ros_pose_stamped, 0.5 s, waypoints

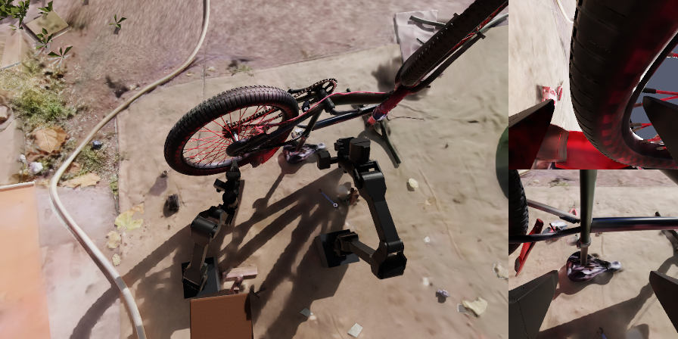R 353 -312 387, 76 0 -65, 0 -100 1, 86. L 436 79 195, 97 -23 0, -1 -8 100, 85. Camera 20 64 1237, 34 -6 -94, -19 -98 0
right_pose: {position: {x: 0.3531, y: -0.3116, z: 0.3868}, orientation: {x: 0.909, y: 0.002, z: 0.416, w: 0.003}}
right_gripper: {position: 0.0858}
left_pose: {position: {x: 0.4360, y: 0.0785, z: 0.1952}, orientation: {x: 0.573, y: 0.417, z: 0.460, w: 0.535}}
left_gripper: {position: 0.0855}

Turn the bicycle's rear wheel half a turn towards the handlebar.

right_pose: {position: {x: 0.3531, y: -0.3115, z: 0.3869}, orientation: {x: 0.910, y: 0.002, z: 0.415, w: 0.003}}
left_pose: {position: {x: 0.4480, y: 0.0763, z: 0.1953}, orientation: {x: 0.564, y: 0.415, z: 0.472, w: 0.536}}
left_gripper: {position: 0.0856}
